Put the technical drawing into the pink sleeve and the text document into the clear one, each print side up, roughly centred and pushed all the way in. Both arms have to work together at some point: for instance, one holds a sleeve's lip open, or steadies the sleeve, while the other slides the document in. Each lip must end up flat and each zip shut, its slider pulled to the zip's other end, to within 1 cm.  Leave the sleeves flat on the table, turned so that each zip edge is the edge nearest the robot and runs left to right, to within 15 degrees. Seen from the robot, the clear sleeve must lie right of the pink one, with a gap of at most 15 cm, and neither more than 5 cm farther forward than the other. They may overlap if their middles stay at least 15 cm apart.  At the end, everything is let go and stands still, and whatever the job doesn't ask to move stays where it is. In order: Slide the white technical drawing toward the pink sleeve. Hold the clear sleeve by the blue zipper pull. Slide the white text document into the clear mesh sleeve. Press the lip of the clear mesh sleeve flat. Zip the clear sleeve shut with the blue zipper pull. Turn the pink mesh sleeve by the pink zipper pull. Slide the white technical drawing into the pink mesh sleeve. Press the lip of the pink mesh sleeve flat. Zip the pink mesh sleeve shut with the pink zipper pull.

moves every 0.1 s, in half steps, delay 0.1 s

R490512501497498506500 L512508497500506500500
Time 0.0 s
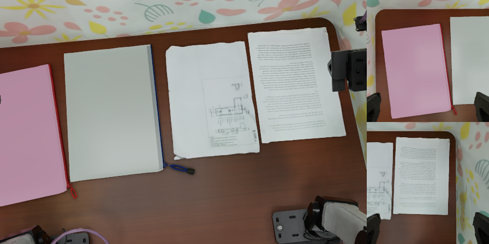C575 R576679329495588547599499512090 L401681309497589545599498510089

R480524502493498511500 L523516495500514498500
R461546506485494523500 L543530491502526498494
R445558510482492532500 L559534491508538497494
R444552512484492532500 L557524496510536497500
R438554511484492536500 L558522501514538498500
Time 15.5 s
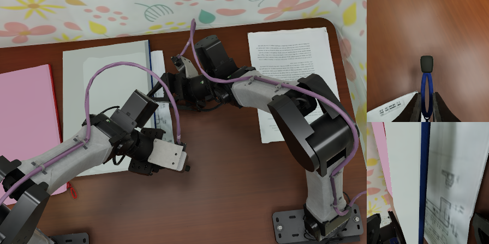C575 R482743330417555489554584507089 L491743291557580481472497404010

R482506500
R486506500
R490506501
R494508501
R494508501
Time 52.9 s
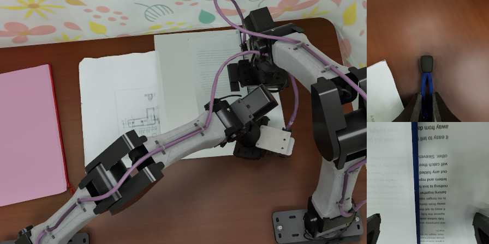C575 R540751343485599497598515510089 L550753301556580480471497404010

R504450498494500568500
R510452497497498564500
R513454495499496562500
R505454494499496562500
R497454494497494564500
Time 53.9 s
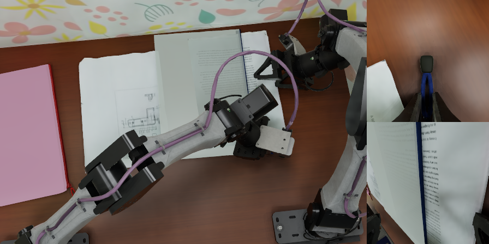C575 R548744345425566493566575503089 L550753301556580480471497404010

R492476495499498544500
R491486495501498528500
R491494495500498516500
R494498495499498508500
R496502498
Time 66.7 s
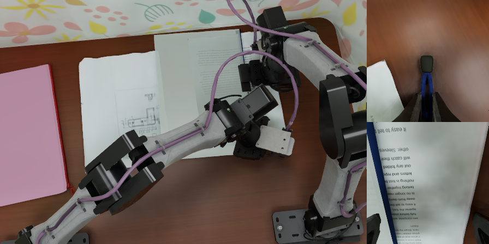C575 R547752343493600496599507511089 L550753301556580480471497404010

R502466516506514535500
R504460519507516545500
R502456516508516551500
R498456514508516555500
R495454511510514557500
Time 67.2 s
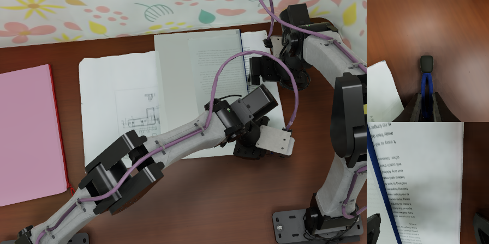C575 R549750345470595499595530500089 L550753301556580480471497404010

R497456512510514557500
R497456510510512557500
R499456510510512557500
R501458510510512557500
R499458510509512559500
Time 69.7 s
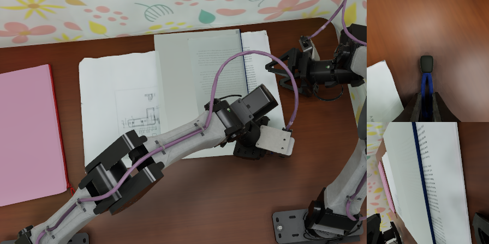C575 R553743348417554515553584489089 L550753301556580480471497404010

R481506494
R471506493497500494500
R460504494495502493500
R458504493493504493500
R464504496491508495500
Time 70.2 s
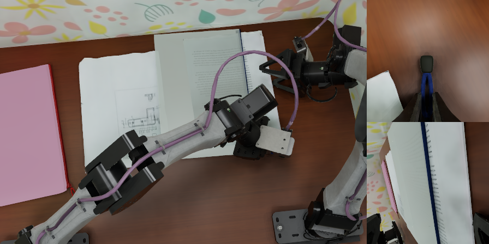C575 R548743347415551515550586491089 L550753301556580480471497404010

R468502500486512496500
R470504501482516498500
R468504502482518500500
R466502500480518500500
R466502502480518502500
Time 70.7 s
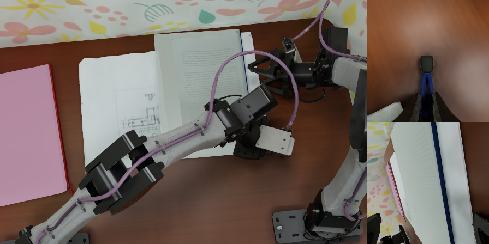C575 R541743347414549517547587485089 L550753301556580480471497404010

R468502500482516500500
R472502501484514498500
R474502499489512495500
R474502497491510493500
R474502495493508493500
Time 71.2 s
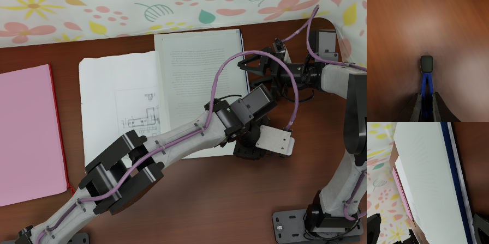C575 R535743348414547519543588477089 L550753301556580480471497404010

R474502495493506493500
R476500495493506493500
R471500491492504495500
R473500489492502495500
R475502489492502495500
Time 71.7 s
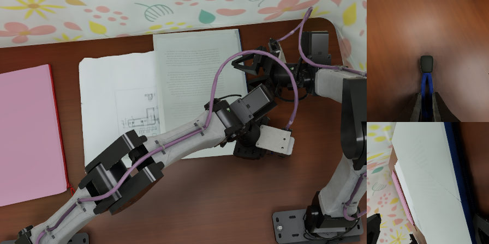C575 R532742348415549521544587476089 L550753301556580480472496404010

R477502487490502497500
R477502485490502497500
R478502483492502497500
R476502483492500497500
R476500483492498497500
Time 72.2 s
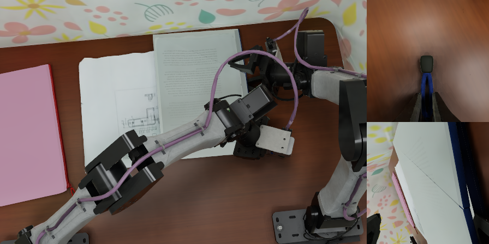C575 R530742349416549522544586475089 L549753301556580480472496404010

R476500483492498497500
R476500481492498497500
R478500481492496499500
R478500481492496499500
R478500481492496499500
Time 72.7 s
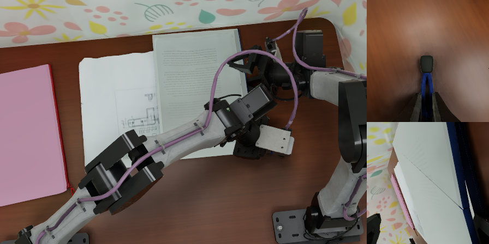C575 R530742349417550523545586474089 L549753302556580480472496404010

R478500481492496499500
R478500481492496501500
R478500481492496501500
R478500481492496501500
R488496483492496499500
R496492481492496499500
R514484483492496501500 L500500500502502498505
R532476487494496501500 L500496500
R544470487494492497500 L500494500502502498521
R547462491501488494500 L500492500502502500521
R533456492509476489500 L502492502504502500519
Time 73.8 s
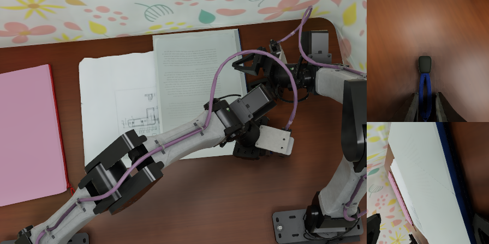C575 R534743347417553519547584471089 L549753301556580478471495405023

R521456490518466486500 L503494508506500501506
R514460485520460482493 L503494512508498499500
R514468479519458478493 L504494515510498499500
R517472476517458476493 L504488515510498499500
R517472476519458476500 L504480515510498499500
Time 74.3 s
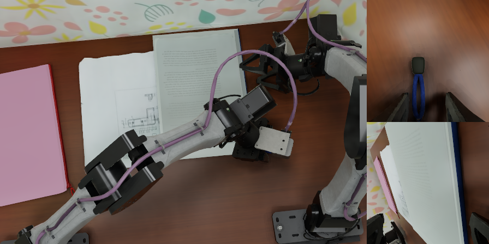C575 R538738347421560508560580490082 L549753299556579476470493405035

R517472476519458476495 L504460515510498499500
R517472476519458476500 L504440515510498499500
R515470477519458476495 L502416518510498499500
R512470479519456476500 L500394522510498497500
R512470479517458476495 L486376533511498491500
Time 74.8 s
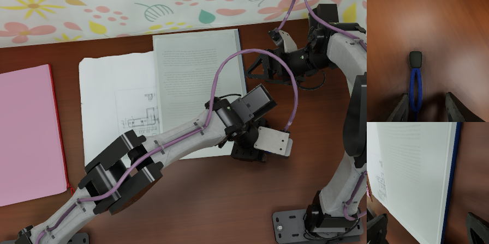C575 R541736343432573496572567517074 L546753299550583475471489405035

R512470481517460478500 L481358544514500485500
R510474485510472485500 L493364545517500478500
R508474487507480489500 L501376544519502476500
R507472489509480489500 L489394545517498478500
R505470491512476487500 L469406547516494480500
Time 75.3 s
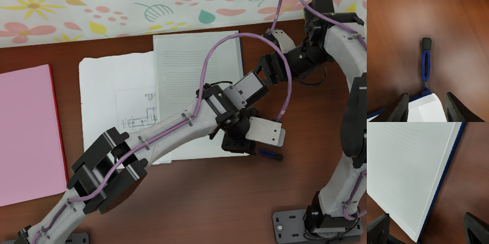C575 R543736341441580490574558533071 L540744302549584476473488404035

R505466492513474487500 L460408552514492479500
R505464492516474486493 L456410566519486476491
R507464491516474486493 L460414570521484474491
R507462491516472486500 L456424566521482474495
R505458494513480489500 L485424559523486474500
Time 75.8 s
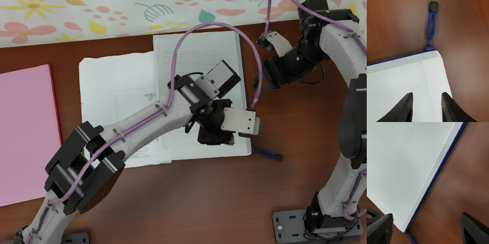C575 R544736339451586485573549548064 L524743307548585479483485403026

R505460489515480490495 L487426565525484475494
R504464478517478488495 L480426570527482475494
R504466468518474486500 L463430574527478477500
R503466472515480492500 L478426572527482477500
R504476468515480490495 L479426576529482477494
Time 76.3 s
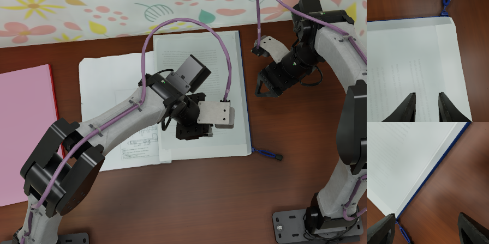C575 R545736335461591484569540561060 L512744312550585485494486401021

R504486460517478490495 L475430576529480477494
R504490448520474486500 L459436578526478481500
R501482470519480490500 L476432574526482481500
R503482476521480490495 L475430580528482481494
R503488474521480490495 L469434575528480481494
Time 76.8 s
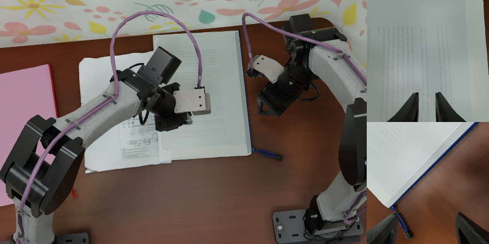C575 R546738325471594483562532572054 L500745320552585493507487401014

R503496458521476488500 L453436577528478483500
R501488472519482492500 L470434573528482483500
R500488478521480490495 L469432579530482483500
R503490476521480490495 L467436579530480485500
R502496462521476488500 L453438581530478485500
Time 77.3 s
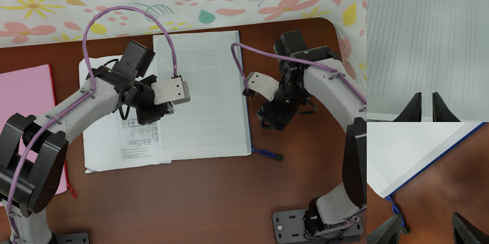C575 R546742317481597485554523581048 L488746325553585500519488403010

R501490474519482492500 L465436577530482485500
R500492478519480490495 L469436577532484487490
R500494478521480490495 L478434572532486487490
R501496470519480490500 L476436570529486489500
R503492474517484492500 L478436568529488489500
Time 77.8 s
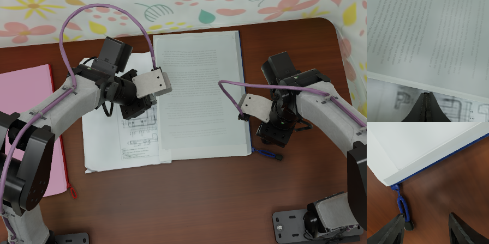C575 R547745306493599490540512591042 L477747331553585507531488406000

R502490486517486494500 L489434565529490489500
R499492490517488496500 L502434557529494489500
R499490490514490498500 L508434551529498489500
R497488492514492498500 L511434549529498489500
R497488494514494500500 L509434549529498489500
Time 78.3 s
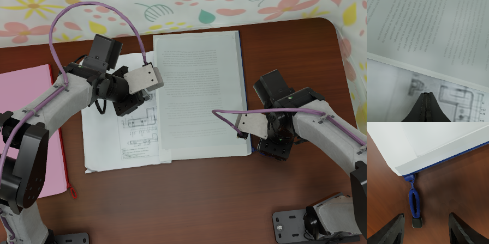C575 R548747302499600494532506594042 L474747333552585509535489407000

R497488494512494499500 L509434549529498489500
R496488496510496499500 L509432549529498489500
R496486500510498501500 L510432551529498489500
R496486502510498501500 L511432549529498489500
R496484502510500503500 L511438546527498491500
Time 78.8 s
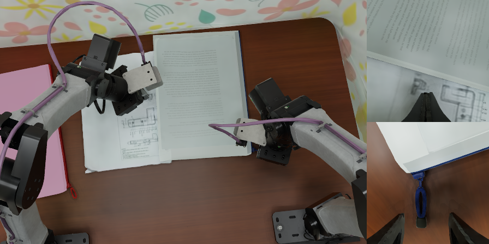C575 R548748300502600496528503596042 L474745334553584511535491407000

R496484504508502505500 L510454535521500492500
R493482505508502505500 L507476523511500495500
R493484505508502505500 L504492515
R495484506508502505500 L503498506
R496486504506504505500
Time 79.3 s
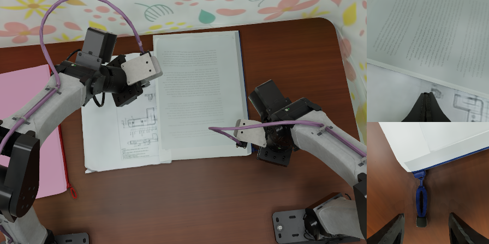C575 R548747300501600499527501596042 L475738340556580521535500406000

R498492502 L500506496
L500506496
L500506496
L500506496
L500506496
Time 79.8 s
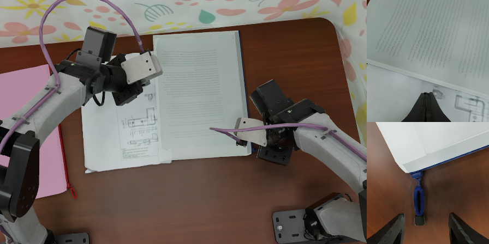C575 R548746300500600501528499596042 L475738340556580521535500406000

L500506496
L500506496
L500508496
L500508496
L498506496
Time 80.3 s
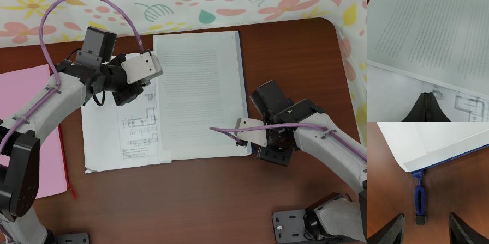C575 R548746300501600500528500596042 L475738340556580521535499406000

hold
hold
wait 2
R496504498
R494508495
R491518491500502500500
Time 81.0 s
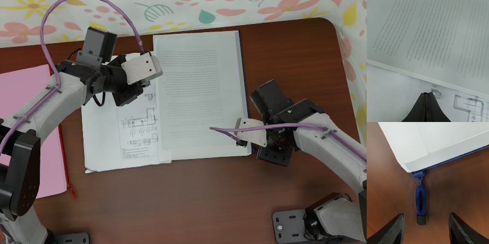C575 R548746300500600500529500596042 L475739339556580520535499406000

R489526487500504500500
R491528487
R495528491
R496526498
R496526500
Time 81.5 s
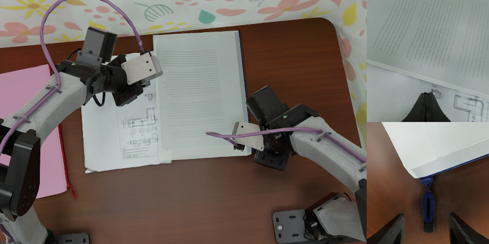C575 R547749298500600499530500595042 L475739339556580520535499406000

R498526500
R498526500
R498524500
R498522502
R498518502
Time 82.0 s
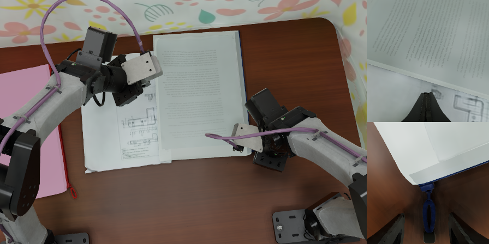C575 R547752298500600499531500595042 L475739339556580520535499406000

R498514500
R498512498
R500510498
R500510496
R500510496
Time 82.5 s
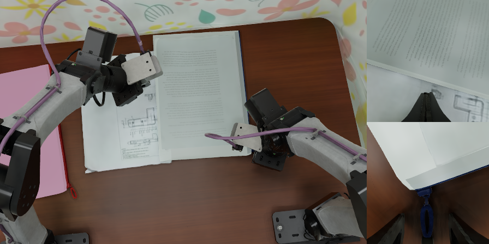C575 R546753298500600500531500595042 L475739339556580520535499406000

R500508496
R500508496
R500508496
R500508496498500500460
R503508494498500500460
R503506494498500498480
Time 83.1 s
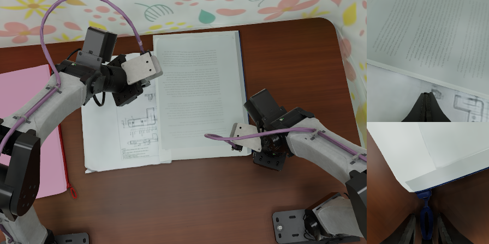C575 R546753299499600501531499595015 L475739339556580520535499406000

R505502492498500498491
R505502492498500498491
R505502492498500498491
R505502492
R505502492
R505502492
R505502492
R505502492
R505502492
R505502492
R505502492
R506496485 L506500503
R506490479 L511500505
R506476462 L523502509
R510464451496504498491 L535502514
R505462442498516498491 L542504519
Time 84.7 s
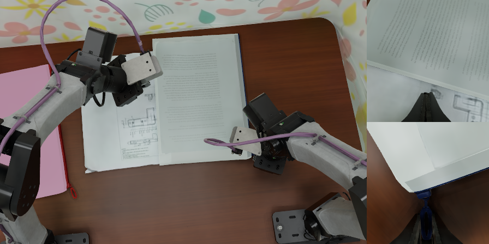C575 R546752295499600501530499595010 L476739339556580520536498407000

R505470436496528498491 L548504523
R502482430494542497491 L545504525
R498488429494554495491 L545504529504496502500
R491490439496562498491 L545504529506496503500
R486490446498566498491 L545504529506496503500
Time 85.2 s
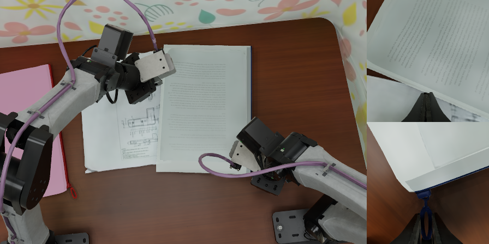C575 R543748283499600501546500589010 L484740341557580518534496406000

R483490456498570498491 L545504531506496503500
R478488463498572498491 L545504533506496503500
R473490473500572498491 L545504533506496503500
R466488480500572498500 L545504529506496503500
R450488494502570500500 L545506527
